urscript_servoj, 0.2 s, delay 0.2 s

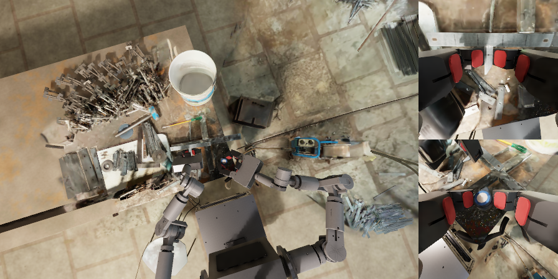R joints -23 59 24 -103 58 67 23, 543 -88 64, 47 45 -76, 68 -73 -1, 19. L joints -152 -108 146 -46 -27 81 -42, 664 119 18, 35 -8 -93, -22 -98 0, 2. Camera 576 4 1420, 9 -3 -100, -30 -96 0
servoj([-0.3974, 1.0305, 0.4214, -1.7901, 1.0149, 1.1756, 0.4014]) # right
rq_move(210) # right
servoj([-2.6451, -1.8836, 2.5413, -0.8036, -0.4742, 1.4218, -0.7409]) # left
rq_move(249) # left

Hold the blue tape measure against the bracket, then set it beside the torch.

servoj([-0.4161, 1.0675, 0.3873, -1.8978, 0.8860, 1.2587, 0.6051]) # right
rq_move(233) # right
servoj([-2.6415, -1.9085, 2.5461, -0.7469, -0.4600, 1.3849, -0.7555]) # left
rq_move(255) # left
